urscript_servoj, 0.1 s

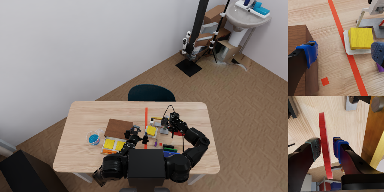R joints 63 45 -73 80 47 41 -73, 320 -197 162, 9 -22 -97, 97 -20 14, 21. L joints -4 -25 40 104 -22 23 27, 302 45 154, 79 -25 -56, -30 -95 1, 82. Camera -180 -2 1279, 57 1 -82, 1 -100 -1
servoj([1.1038, 0.7852, -1.2791, 1.4040, 0.8221, 0.7114, -1.2782]) # right
rq_move(199) # right
servoj([-0.0769, -0.4384, 0.6977, 1.8084, -0.3852, 0.4064, 0.4698]) # left
rq_move(35) # left

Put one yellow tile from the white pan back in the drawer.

rq_move(197) # right
rq_move(37) # left
